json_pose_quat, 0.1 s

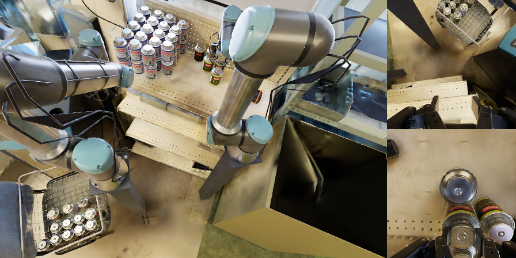R 499 -324 118, 23 -16 -96, 58 82 0, 43. L 378 272 65, 0 0 -100, 65 76 0, 57. Camera -298 107 876, 45 -20 -87, -22 -97 11
{"right": {"position": [0.499, -0.324, 0.118], "rotation": [0.136, 0.299, 0.944, -0.042], "gripper": 0.043}, "left": {"position": [0.378, 0.272, 0.065], "rotation": [0.003, -0.345, -0.939, -0.001], "gripper": 0.057}}

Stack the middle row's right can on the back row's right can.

{"right": {"position": [0.501, -0.326, 0.192], "rotation": [0.139, 0.300, 0.943, -0.041], "gripper": 0.020}}
